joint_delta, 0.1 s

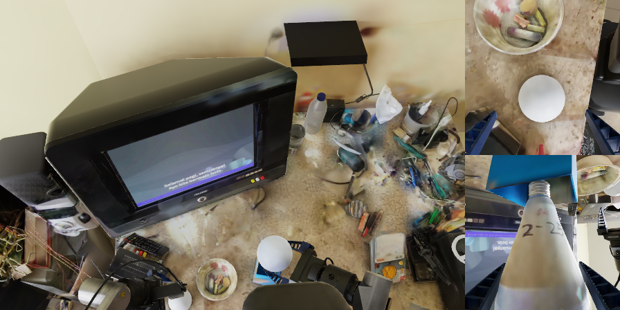R joints -6 -71 45 -128 164 -6 -65, 310 -68 218, 52 74 -42, -82 57 0, 87. L joints 4 60 -18 -111 -104 -60 -25, 234 249 76, 8 -46 -88, -98 -18 0, 101. Camera 59 56 1270, 49 -2 -87, -6 -100 -1

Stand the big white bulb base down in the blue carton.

R497513511525505513494482 L500500500500500500500501
